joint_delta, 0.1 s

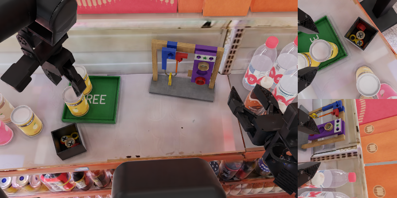R joints 29 -40 -33 -161 -81 40 -32, 407 -221 172, 94 22 -25, 19 -97 -16, 63. L joints 31 159 28 -84 -51 -73 15, 439 259 136, -1 0 -100, 50 86 0, 73. Camera 1 -2 852, 49 4 -87, 2 -100 -4

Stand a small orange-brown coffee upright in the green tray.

R595357086594069702445494 L493511487495500508506501
